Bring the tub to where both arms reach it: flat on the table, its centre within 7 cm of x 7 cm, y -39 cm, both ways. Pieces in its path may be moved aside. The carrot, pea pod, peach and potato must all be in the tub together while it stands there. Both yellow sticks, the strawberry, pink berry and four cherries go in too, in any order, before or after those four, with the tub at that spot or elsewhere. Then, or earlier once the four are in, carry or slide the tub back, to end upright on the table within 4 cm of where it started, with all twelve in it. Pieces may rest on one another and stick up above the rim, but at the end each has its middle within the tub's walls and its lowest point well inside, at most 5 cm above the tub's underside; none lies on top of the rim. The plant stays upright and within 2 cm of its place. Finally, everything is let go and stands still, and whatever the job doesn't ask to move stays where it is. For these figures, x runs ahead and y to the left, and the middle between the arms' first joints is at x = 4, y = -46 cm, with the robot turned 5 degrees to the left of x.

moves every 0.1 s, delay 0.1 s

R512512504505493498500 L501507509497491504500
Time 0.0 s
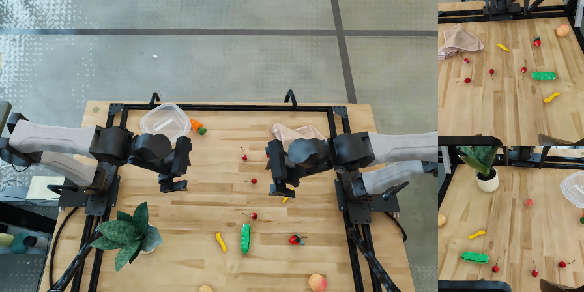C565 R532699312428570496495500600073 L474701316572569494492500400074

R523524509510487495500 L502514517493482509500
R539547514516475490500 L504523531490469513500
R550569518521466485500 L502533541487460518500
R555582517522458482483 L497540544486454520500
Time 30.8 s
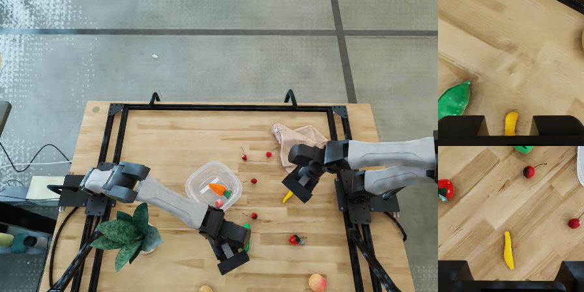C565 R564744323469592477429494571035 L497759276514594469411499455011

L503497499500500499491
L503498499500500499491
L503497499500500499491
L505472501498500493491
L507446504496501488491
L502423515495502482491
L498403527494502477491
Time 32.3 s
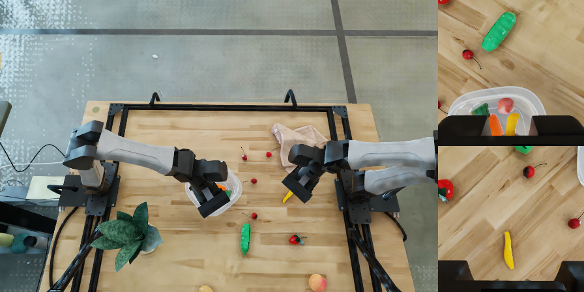C565 R564744323469592477429494571035 L488743314530591471416511447009

L494539501499502510491
L495525497499502507491
L500509497
L503500498
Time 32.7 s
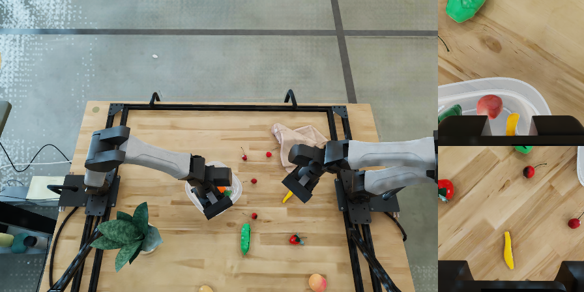C565 R564744323469592477429494571035 L485758315516594471414499448009

L504495499
L504495499
L504495499
L504495499
L503496499
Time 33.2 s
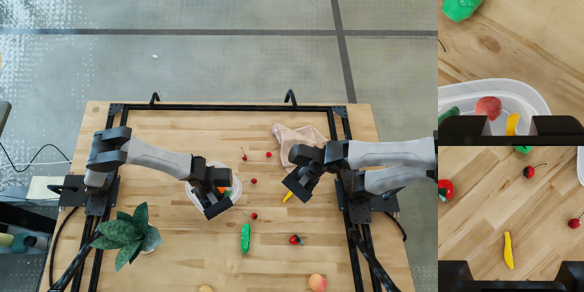C565 R564744323469592477429494571035 L485758315516594470414499449009

L501498500
hold
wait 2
R490509493500497502500 L499499500500500500514
R480519487501494504500 L499499500500500500510
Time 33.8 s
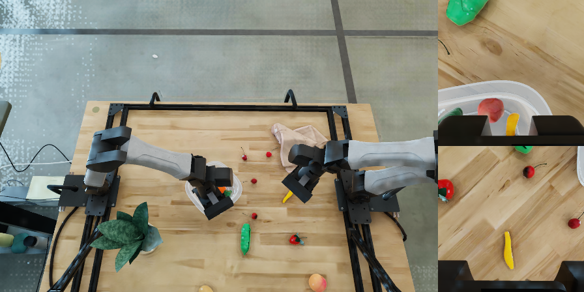C565 R564744323468592477429493570035 L486758314517594470414499449009

R481530483501493501500 L499499500500500499510
R489538483500494497500 L499499500500500500495
R489529490500497495500 L495476505500496495500
R485519495501499496500 L492453509500491490500
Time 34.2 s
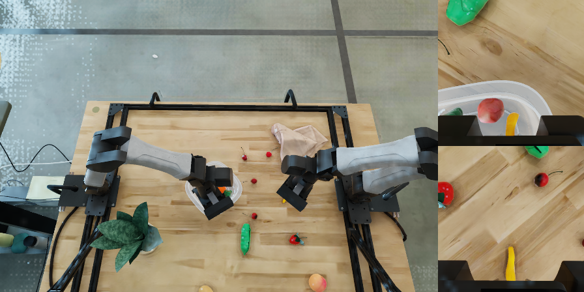C565 R561753318472592474424496565035 L486758314517594470414499449020

R485510498501500498500 L477432518500478488500
R485504499501500499500 L465422525499467489500
R485499500 L447440536498454496500
R488499500 L432464542497446504500
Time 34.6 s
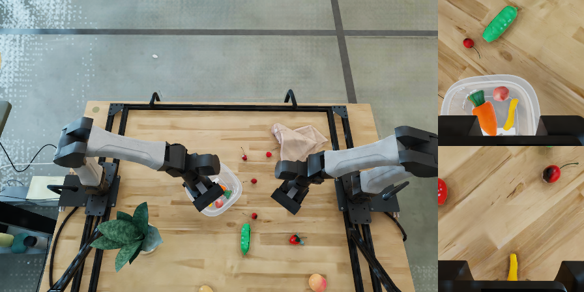C565 R560757317478594474423500564035 L482735317537588471424511437019

R491500499500500502495 L421490541495442511512
R492500499500500502495 L417503538493440513512
R497503499500500500500 L420506536493440511516
R503506499499500498500 L422505535493440507507
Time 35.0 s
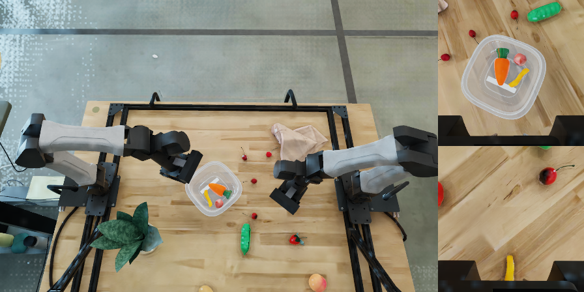C565 R559757317477594474423499564028 L463727329547587488465506407034

R504506499499500498471 L426505534495441503510
R504505499499500498471 L427507534496443500500
R503505498500500499484 L441510527497454500500
R503505499500500499491 L454512521497464501500
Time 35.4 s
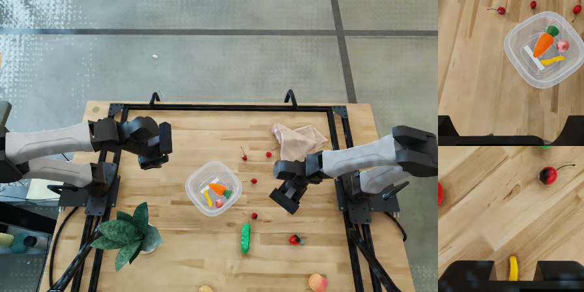C565 R559757317478594474423500564009 L443725340552585510518501402044

R504505499500500499491 L472512511497477503500
R504505499499500498491 L481512505497486505500
R505490499500501505491 L485511502498491505500
R505474499500503512491 L486511501499493505500
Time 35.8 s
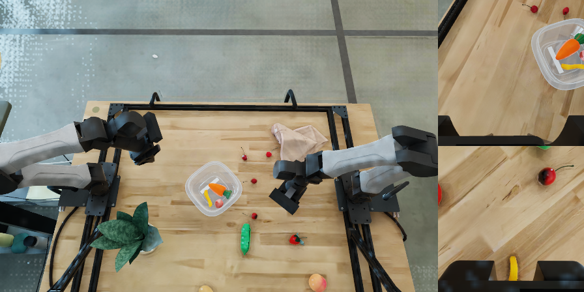C565 R558758317477594474423499564009 L438725344551584518536498407044

R488462502500508513491 L486511501499493505500
R468454505500512511491 L486511501499493505500
R444459510499519502491 L488509501499494505500
R428462513498524496491 L492505501500496503500
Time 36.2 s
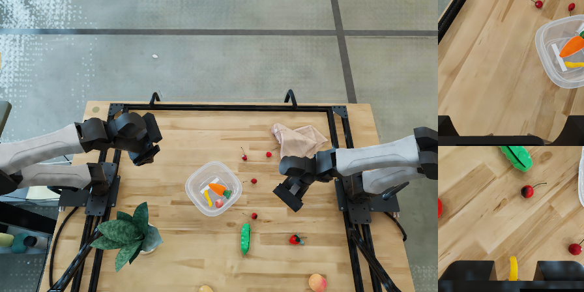C565 R553748318463590476429490570009 L436727344548585519540498408044

R420470516497528493491 L496502501
R422475516496530493491 L498501501
R427479516496531494491
R429481517495532495491
